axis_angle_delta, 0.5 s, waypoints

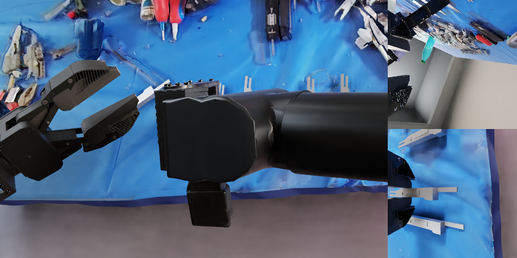R 482 44 31, 50 3 -86, -5 100 0, 14. L 428 153 207, 62 -78 -9, 31 13 94, 38. Camera 157 -195 708, 36 40 -84, 16 -92 -36

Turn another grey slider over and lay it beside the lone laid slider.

right position: 0.0 0.0 0.0; rotation: -0.78 -0.14 0.60 0.1; gripper: 0.0
left position: -1.2 7.9 -6.4; rotation: 0.94 -0.24 -0.24 30.2; gripper: 3.9
